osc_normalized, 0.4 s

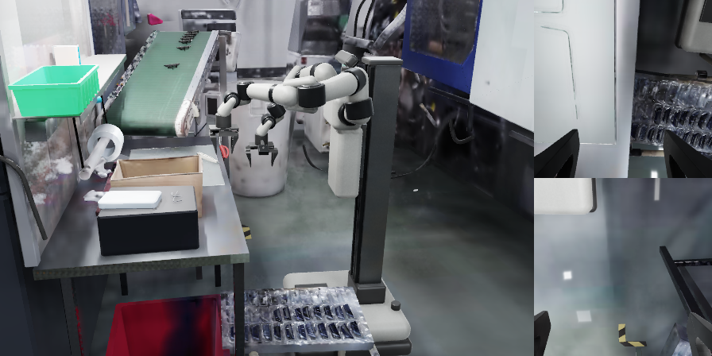R 303 -175 -54, 1 -1 -100, 100 1 1, 89. L 464 115 99, 2 1 -100, -100 -10 -2, 54. Camera 479 1862 628, -9 -93 -34, -100 10 0

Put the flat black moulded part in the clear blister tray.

[0.000, 0.000, 0.000, 0.000, 0.000, 0.000, -0.98, 0.263, -0.107, -0.037, 0.012, -0.006, 0.016, -0.03]
